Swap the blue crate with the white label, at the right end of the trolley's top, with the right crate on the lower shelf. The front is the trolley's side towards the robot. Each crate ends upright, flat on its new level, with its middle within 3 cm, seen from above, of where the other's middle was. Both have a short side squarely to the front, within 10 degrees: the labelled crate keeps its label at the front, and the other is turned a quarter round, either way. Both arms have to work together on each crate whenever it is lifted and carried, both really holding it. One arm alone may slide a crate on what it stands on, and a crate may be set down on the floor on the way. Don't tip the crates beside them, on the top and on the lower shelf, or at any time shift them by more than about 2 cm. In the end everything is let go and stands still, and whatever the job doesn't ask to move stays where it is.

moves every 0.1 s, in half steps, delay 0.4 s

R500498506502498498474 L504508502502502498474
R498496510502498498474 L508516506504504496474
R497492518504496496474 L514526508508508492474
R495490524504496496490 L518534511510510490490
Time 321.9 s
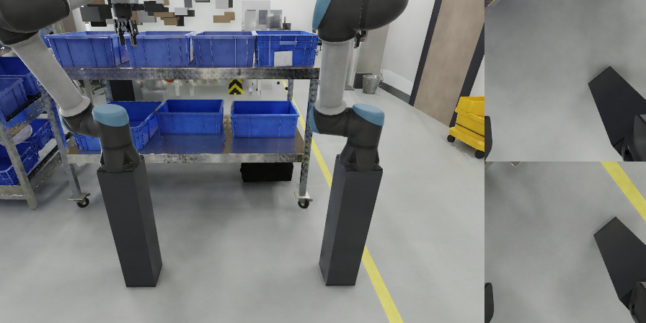C527 R616533597497600497575500434085 L377530594500600500577500437085

R495490528506494494485 L520540513512512488488
R495490530506494494500 L522544513512514488500
R497490526506494494500 L518540511510512490500
R497490526506494494500 L518540511510512490500
R495490526506494494500 L518542511510512490500
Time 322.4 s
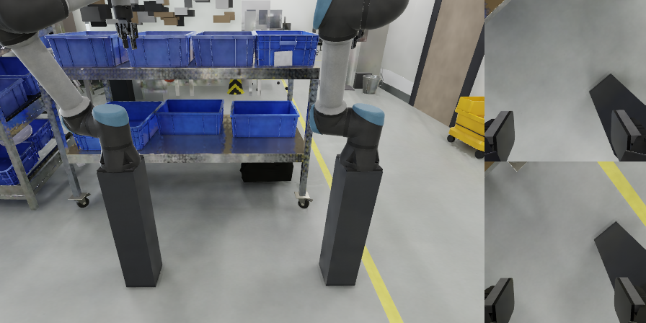C527 R616532599499600499576500435059 L379533596504600504575500434059

R495490528506494494500 L520544513510512488500
R495490530506494494500 L520546513510512488500
R495490532506494494500 L520546513510512488500
R495490532506494494500 L520548513510512486500
R495492528506494496500 L518542511510510488500
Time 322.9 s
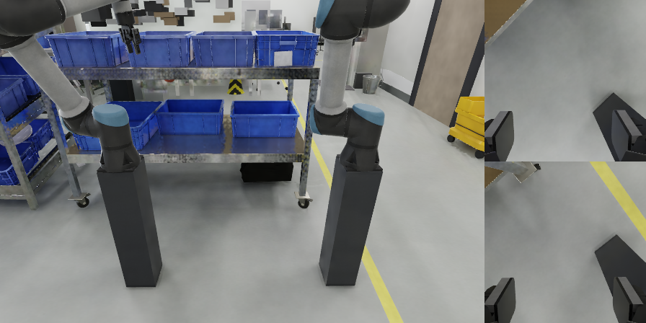C527 R615530602502600503578500437060 L381538598509599510571500430060

R495492528506494496500 L518542511508512488500
R495492528506494496500 L518542511508512488500
R495490528506494496500 L520544511508512488500
R495490530506494494500 L520546513510512488500
R495490532506494494500 L520546513510512488500
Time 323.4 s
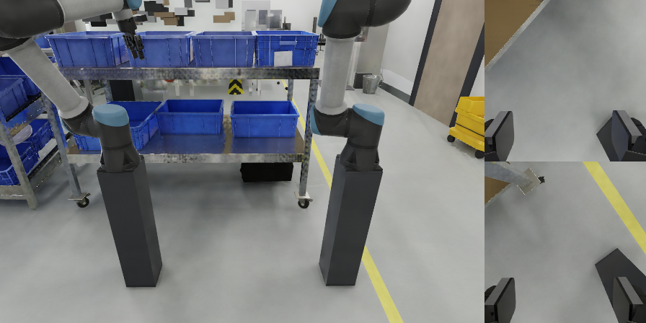C527 R615528607504600506580500440060 L385544600516598515567500426060

R495490532506494494500 L520548513510512486500
R495490530506494494500 L520544511508512488500
R495490530506494496500 L520544511508512488500
R495492530506494496500 L520544513508510488500
R495492530506494496500 L520546513508510488500
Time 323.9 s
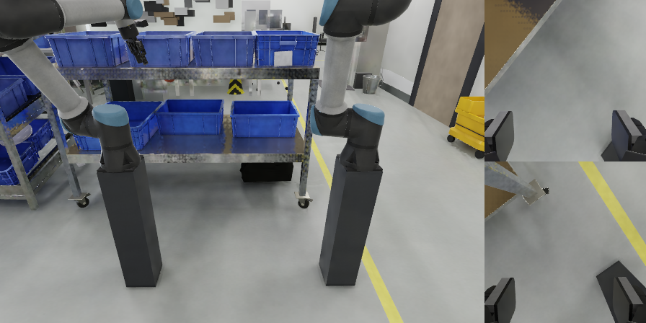C527 R614527611506599510582500442060 L388549602523595519562500422060

R495492532506494496500 L520548513508512486500
R495490532508494494500 L520548513506512486500
R495490532508494494500 L520550513506512486500
R495490532508494494500 L520550513506512486500
R495492532508494494500 L520550515506512486500
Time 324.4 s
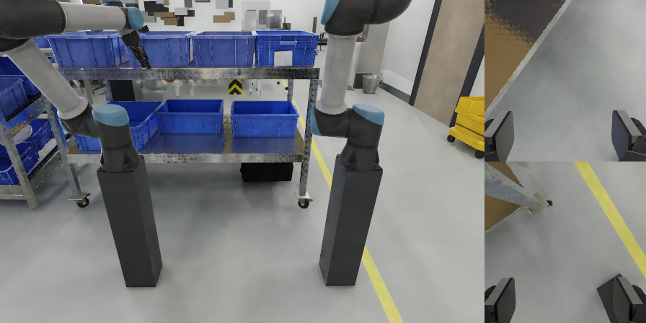C527 R613525616509599514583500445060 L391555604531592522557501418060

R495492532506494496500 L522550515506512486500
R495492532506494496500 L522548515506512486500
R495492532506494496500 L522548513506512486500
R495492532506494496500 L520548513506510488500
R495492534506494494500 L520550513506510488500
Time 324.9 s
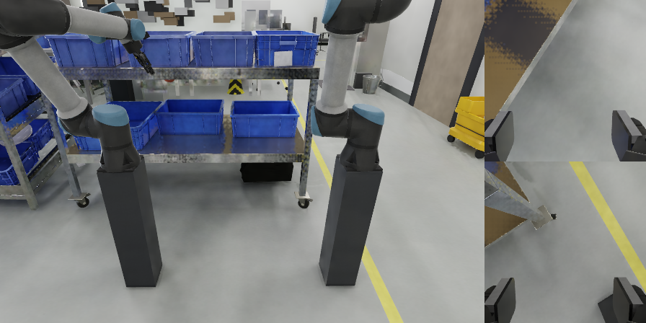C527 R613523621511598518585500447060 L394562607540589524551500414060

R495492534508492494500 L520550513506510488500
R495492528506494496500 L518544511504510488500
R495494528506494496500 L518544511504510488500
R495494528506494496500 L518544511504510488500
R495494530506494496500 L518544511504510488500
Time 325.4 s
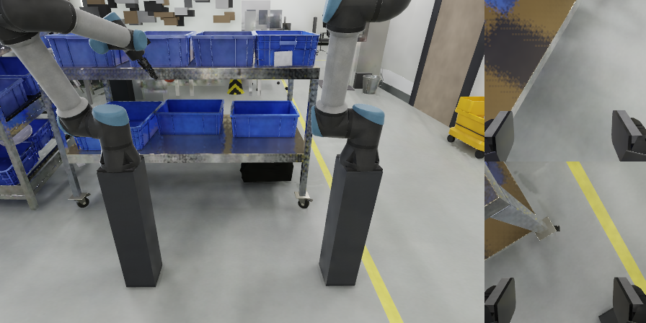C527 R612522625513597522586500450060 L398568610547585525546500411060

R493494532506494496500 L518546513504510488500
R493492532506494496500 L520548513504510488500
R493492534506494496500 L520548513504510486500
R495492534508494496500 L520548513504510486500
R495492532508494496500 L520548511504510486500
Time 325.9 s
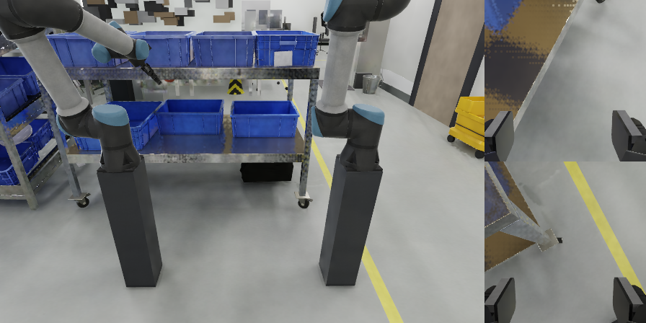C527 R611521630514596526588500452060 L401573612553581525542501409060

R495494532508494496500 L520548511502510488500
R495494532506494496500 L520548511502510488500
R495494532506494496500 L520548513502510488500
R493494534506494496500 L520548513502510488500
R493494534506494496500 L520548513502510488500
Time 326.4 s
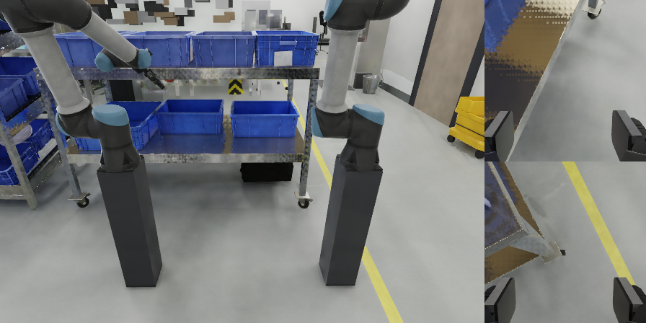C527 R611519634515594530589500455060 L404579614560577524537501407060

R493494534506494496500 L518548513502510488500
R493494534508494496500 L518548513502508488500
R495494534508494496500 L518548513502508488500
R495496534508494496500 L520548513502508488500
R495496534506494496500 L520546513502508488500
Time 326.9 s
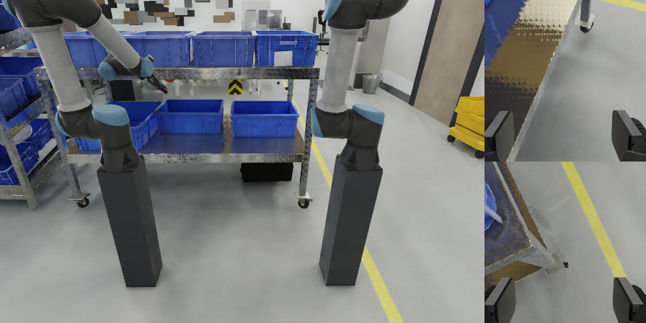C527 R610518639516593534590500457060 L407585617565572523532500405060

R495496534506494496500 L520546515502508488500
R493496534506494496500 L520546515502508488500
R493496534506494496500 L520546515502508488500
R493496534508494496500 L520546515502510488500
R493496534508494496500 L520546517502510488500
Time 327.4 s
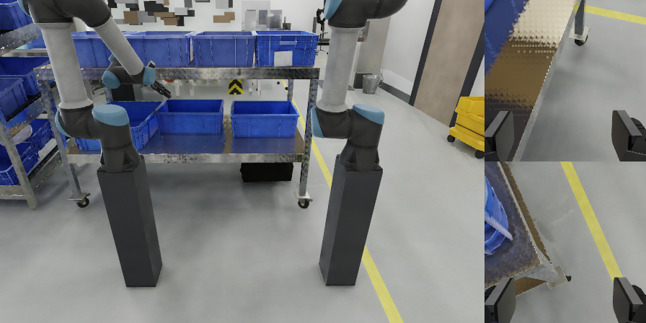C527 R609517644516591538592500460060 L410591619571567521528500404060

R495496534508494496500 L520544517502508488500
R495496534506494496500 L519542519500508490500
R495496534506494496500 L519540521500508490500
R493496534506494498500 L519540523500508490500
R493496534506494498500 L519538523500506490500
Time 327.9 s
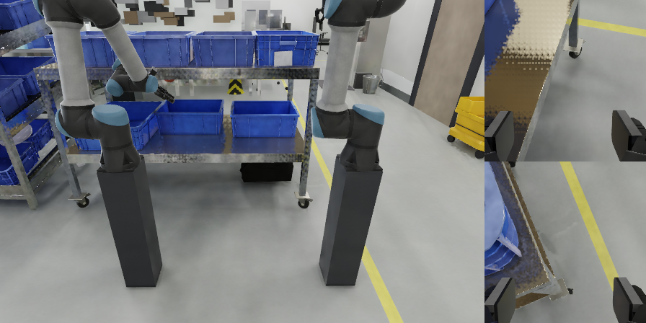C527 R608516649517589543593500463060 L414598622576562518523500403060

R493496534506494498500 L521538525502506490500
R493496534506494498500 L521538525502506490500
R493496534508494496500 L521540525502506490500
R493498534508494496500 L521540525502508490500
R493498534508494496500 L521538525500506490500
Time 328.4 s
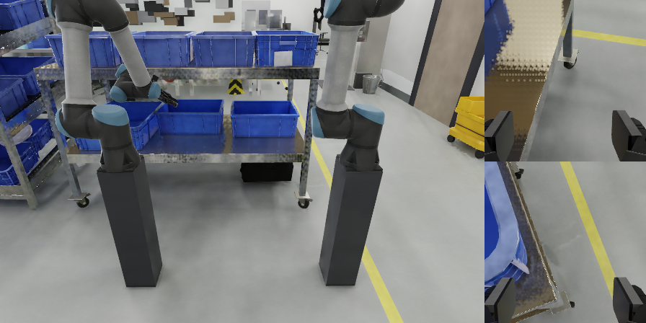C527 R608515653517587546594500465060 L416603625580558516520500402060

R493498534506494498500 L521538527500506492500
R493500534506494498500 L521536527500506492500
R493498534506494498500 L521536527500506492500
R493498534506494498500 L521536527500506492500
R493498534506494498500 L523536527500506492500
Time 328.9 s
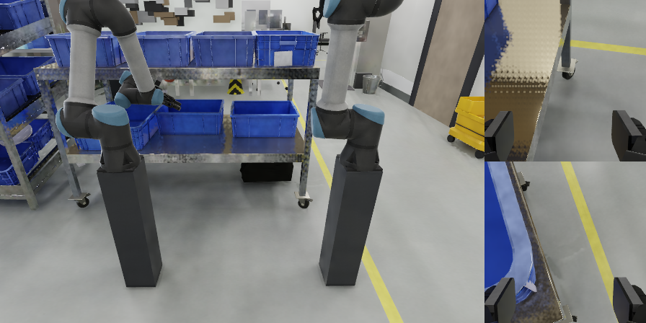C527 R607514658517585550595500468060 L420609629583554514517500401060

R493498534506494498500 L523536529500506492500
R493500534506494498500 L523534529500506492500
R493500534506494498500 L523534529500506492500
R493500534506494498500 L523532531500504492500
R493500534508494498500 L523532531500504494500
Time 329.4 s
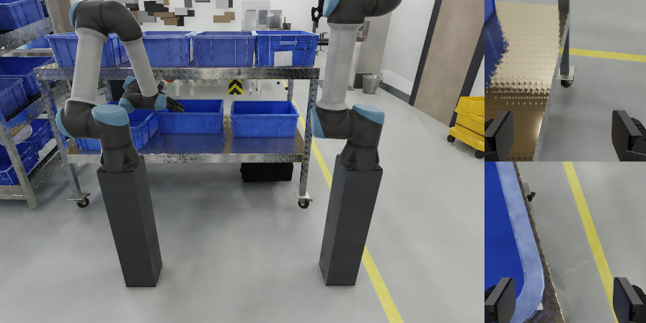C527 R606513663516583553596500471060 L423614633586550512514500401060

R493500534508494498500 L523532531500504494500
R493500534508496498500 L523532531500504494500
R493500534506496498500 L523532531500504494500
R491500534506496498500 L523532531500504494500
R491500534506494498500 L521532531500504494500
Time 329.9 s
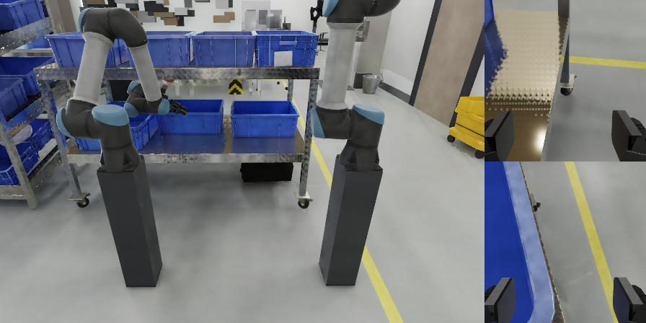C527 R606512668516581557596500473060 L426619638588547510511500401060

R493500534506494498500 L521532533500504494500
R493500534506494498500 L521530533500504494500
R493502532506494498500 L523530535
R493502532506494498500 L523528535
R493502532506494498500 L523528535498502496500
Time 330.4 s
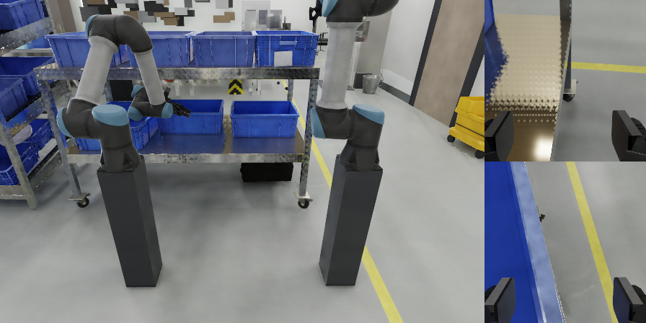C527 R605512673515578560597500475060 L429623643589544509510500400060

R493502532506496498500 L523528535
R493502532506496498500 L523528535498502496500
R493502532506496498500 L521528535
R493502532506494498500 L521528535500502496500
R493502532506494498500 L521526537
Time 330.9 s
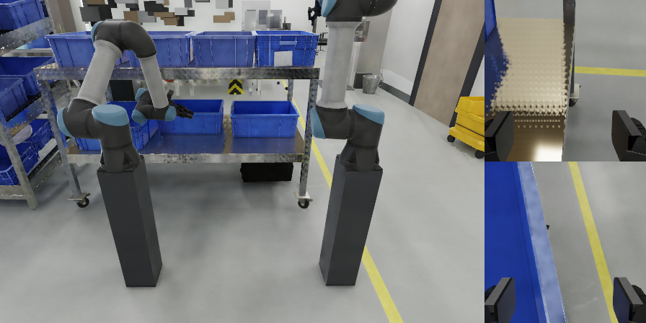C527 R604511677514576563598500478060 L432627649590542508508501400060

R493502532506494498500 L521526537500502496500
R493502532506494498500 L523526537
R493502532506496500500 L523526539
R491502532506496500500 L523526539
R491502532506496500500 L521526539498502498500
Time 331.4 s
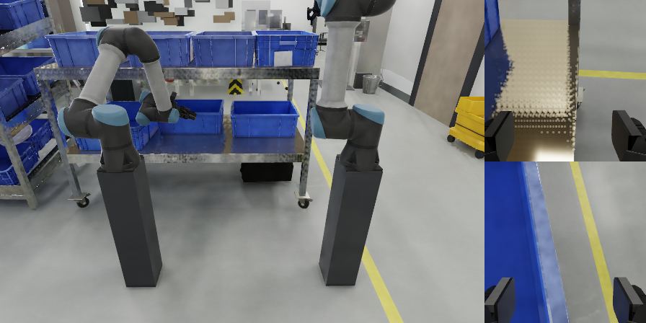C527 R603511682513574566598500480060 L435630654591540507507500400060

R491504532504496498500 L521524537
R493504532504494498500 L521524537
R493504532504494498500 L521522539498502498500
R493504532506494498500 L521522539
R493502532506494500500 L521522539
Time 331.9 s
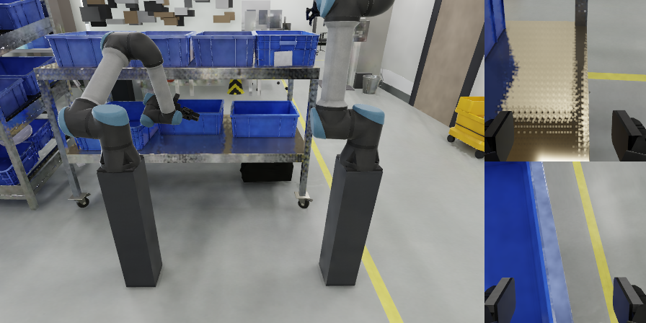C527 R603511686512571569598500482060 L438634661592539507507501400060

R493502530506496500500 L521522539498500498500
R493502530506496500500 L521522541
R493504530506496500500 L521522541498500498500
R495504532506496498500 L521522541
R493504532506496498500 L521520541
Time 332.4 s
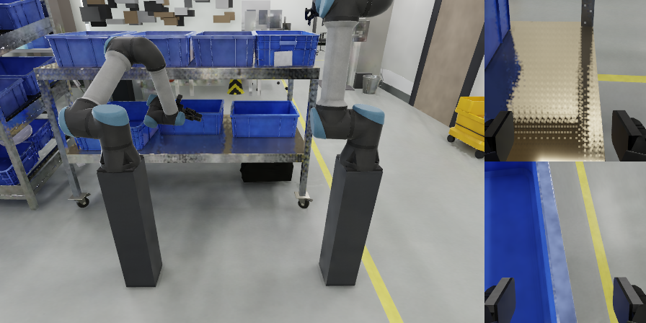C527 R602511691511569571599500485060 L441636667592538506506501400060

R493504532506494498500 L521518541498502498500
R493504532506494498500 L519516541
R493504532506494500500 L519516541
R493504530506494500500 L519516543
R493502530506496500500 L519516543
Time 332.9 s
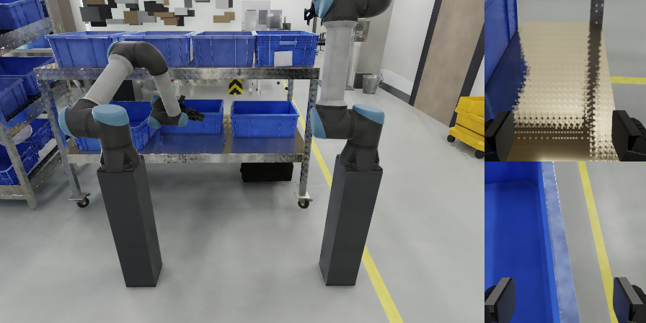C527 R601511695510566574599500487060 L444639673592538506506501400060

R495502530504496500500 L519516543
R495502532504496500500 L519514543498502498500
R495504532504496498500 L519512543
R495504532506496498500 L519510543
R495504530506496498500 L517510545
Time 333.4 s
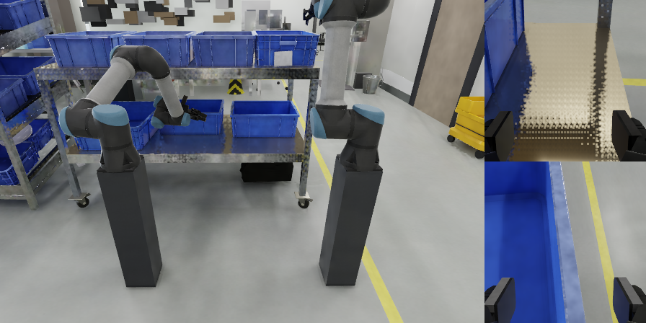C527 R600510700508564577599500490060 L446641680593537506506501400060

R495504530506494500500 L517508545
R495504530506494500500 L517508545
R495504530506494500500 L517508545
R495504530506496500500 L517506545
R497504530506496500500 L517506543498502500500
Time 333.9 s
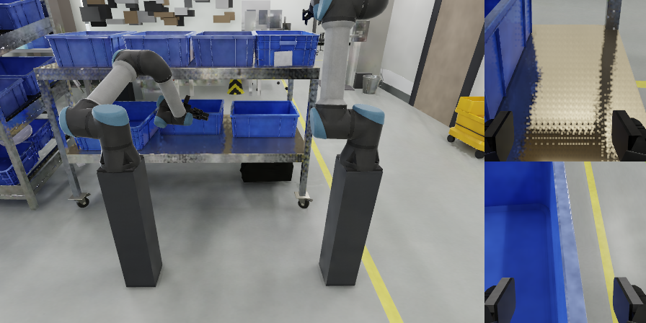C527 R600510704507561579600500491060 L449642687593536505505500400060

R497504530506496500500 L515504544
R497504528506496500500 L515502544
R497502528504496500500 L515500544
R497502528504496500500 L513500544
R497502528504496498500 L513498544498502500500
